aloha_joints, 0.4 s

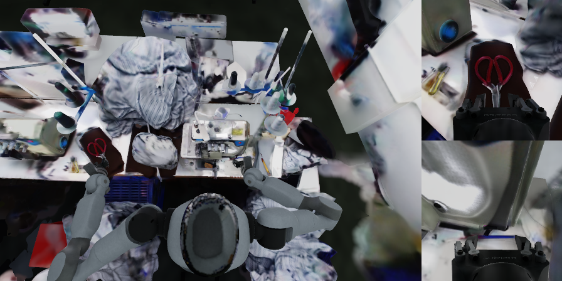R joints -47 33 -38 118 80 -22 50, 392 -176 9, 57 11 -82, 21 -98 1, 67. L joints 134 -40 -74 -110 -88 21 -30, 313 655 102, 56 42 -72, 60 -80 0, 42. Camera 29 3 1348, 33 1 -94, 5 -100 1
[2.344, -0.691, -1.287, -1.918, -1.535, 0.370, -0.531, 0.41, -0.817, 0.579, -0.657, 2.067, 1.396, -0.388, 0.877, 0.66]

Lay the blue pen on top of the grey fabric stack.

[2.344, -0.691, -1.287, -1.918, -1.535, 0.370, -0.531, 0.41, -0.817, 0.571, -0.655, 2.074, 1.396, -0.387, 0.874, 0.26]
